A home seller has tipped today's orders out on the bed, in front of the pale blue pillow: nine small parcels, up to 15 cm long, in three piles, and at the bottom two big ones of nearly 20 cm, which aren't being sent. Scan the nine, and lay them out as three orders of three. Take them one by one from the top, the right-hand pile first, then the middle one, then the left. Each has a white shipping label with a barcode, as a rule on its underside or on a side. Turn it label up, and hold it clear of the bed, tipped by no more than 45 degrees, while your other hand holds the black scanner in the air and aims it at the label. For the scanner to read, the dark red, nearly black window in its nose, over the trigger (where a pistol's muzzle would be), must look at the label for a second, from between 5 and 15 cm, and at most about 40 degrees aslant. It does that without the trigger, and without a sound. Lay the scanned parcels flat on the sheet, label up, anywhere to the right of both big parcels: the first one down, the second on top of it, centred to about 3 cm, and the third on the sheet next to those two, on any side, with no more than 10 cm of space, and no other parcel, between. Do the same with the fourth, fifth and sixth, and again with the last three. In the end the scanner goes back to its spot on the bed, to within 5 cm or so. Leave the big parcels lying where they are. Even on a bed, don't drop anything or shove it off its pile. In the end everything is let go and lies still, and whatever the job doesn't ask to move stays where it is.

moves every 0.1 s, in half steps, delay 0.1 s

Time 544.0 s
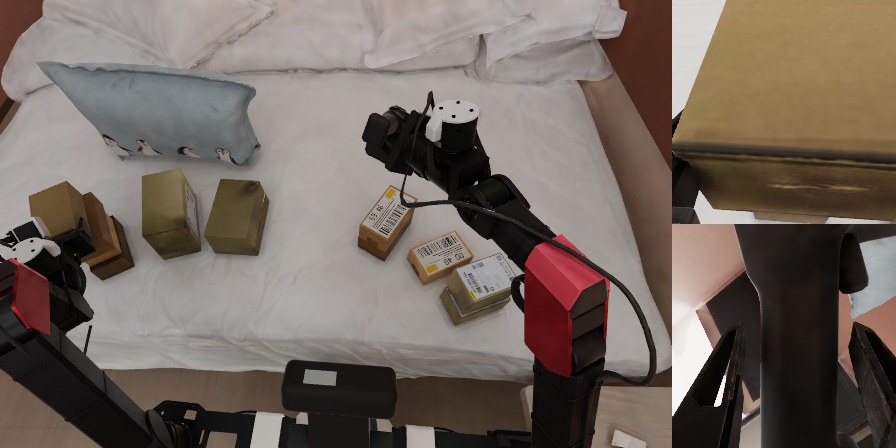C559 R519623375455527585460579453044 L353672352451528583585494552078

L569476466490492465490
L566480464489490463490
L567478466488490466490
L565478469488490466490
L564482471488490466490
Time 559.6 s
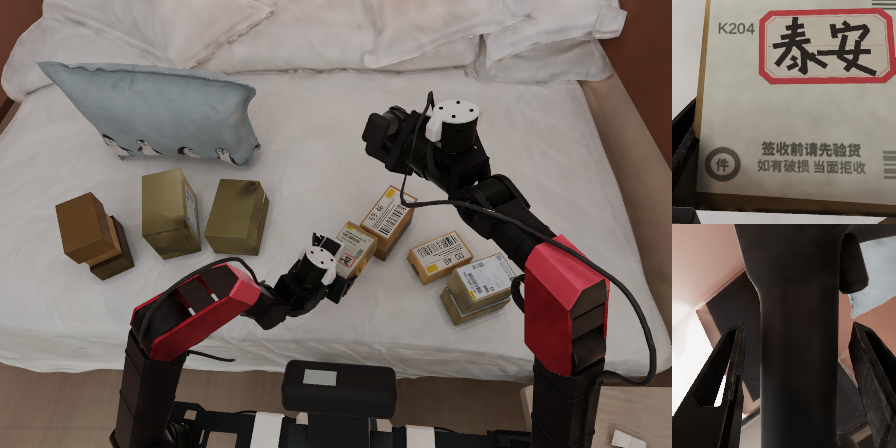C559 R519623375455527585460579453044 L499699339542565563583499445077

L507582470501500502490
L503554478
L504556488
L506562500502500499490
L506562498
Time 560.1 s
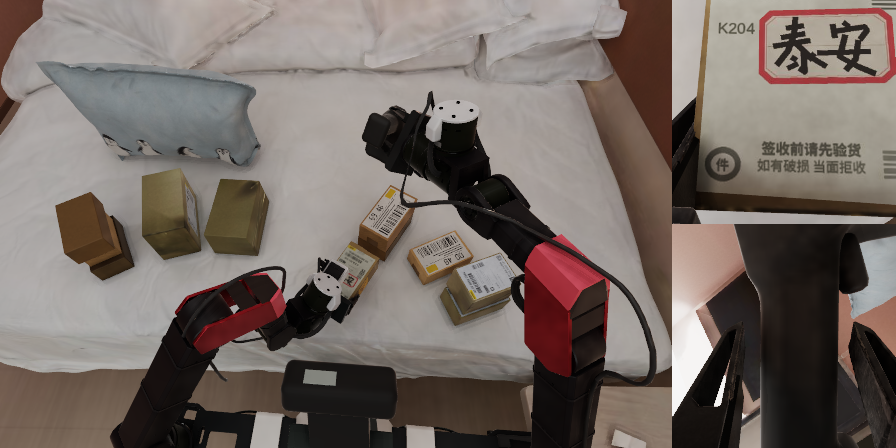C559 R519623375455527585460579453044 L501713335543564564583500445077

L501560496
L500548500
L501530504500500500517
L501516502498500501517
L501502502500500500514
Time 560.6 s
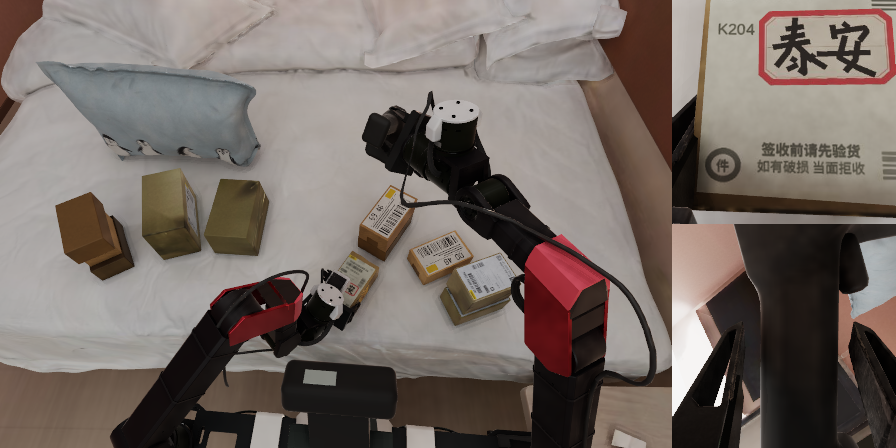C559 R519623375455527585460579453044 L501724334542564564583500445085

L498504501
L497506499
L497508497
L497508497
L478472474
L459436449
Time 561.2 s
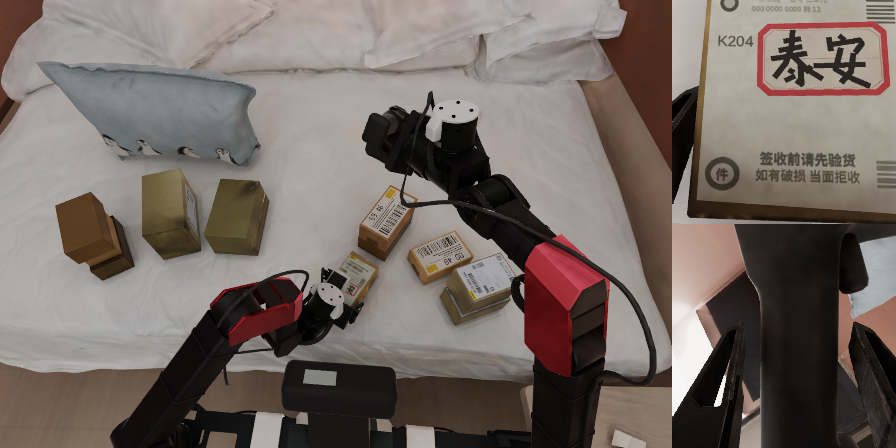C559 R519623375455527585460579453044 L501723334542564564583500445093

L441432459501494502500
L434450481503490501500
L433472491501488504500
L427480504501484504508
L428478512503484501508
